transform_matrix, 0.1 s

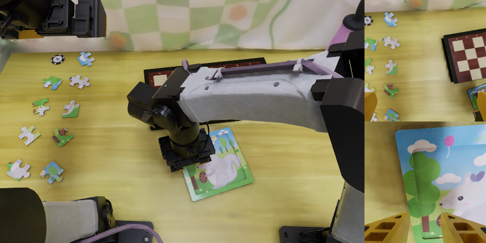R 160 58 35, -4 -7 -100, 30 -95 5, 29. L 286 265 297, 49 -5 -87, -2 -100 5, 94. Camera -55 53 582, 51 4 -86, 4 -100 -2
right matrix: 0.955 0.295 -0.041 0.160 0.292 -0.954 -0.068 0.058 -0.059 0.053 -0.997 0.035; gripper: 0.029
left matrix: 0.873 -0.018 0.488 0.286 0.007 -0.999 -0.048 0.265 0.488 0.046 -0.872 0.297; gripper: 0.094

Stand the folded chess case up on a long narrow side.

right matrix: 0.950 0.311 0.019 0.188 0.311 -0.950 0.035 0.050 0.029 -0.028 -0.999 0.079; gripper: 0.030
left matrix: 0.880 -0.032 0.474 0.299 0.034 -0.991 -0.130 0.246 0.474 0.130 -0.871 0.274
